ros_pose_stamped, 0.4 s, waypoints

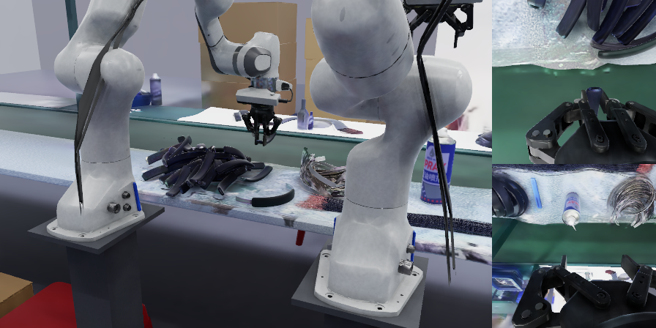R 345 -352 390, 46 -1 -89, -2 100 -2, 88. L 569 155 61, 0 5 -100, -1 100 5, 24. Camera -784 -407 449, 87 39 -30, 41 -91 0
right_pose: {position: {x: 0.3449, y: -0.3523, z: 0.3897}, orientation: {x: -0.012, y: 0.971, z: -0.007, w: 0.239}}
right_gripper: {position: 0.0876}
left_pose: {position: {x: 0.5689, y: 0.1546, z: 0.0609}, orientation: {x: -0.005, y: 1.000, z: 0.025, w: 0.001}}
left_gripper: {position: 0.0244}

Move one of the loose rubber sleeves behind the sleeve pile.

left_pose: {position: {x: 0.5929, y: 0.1588, z: 0.0121}, orientation: {x: -0.003, y: 1.000, z: 0.023, w: 0.008}}
left_gripper: {position: 0.0001}
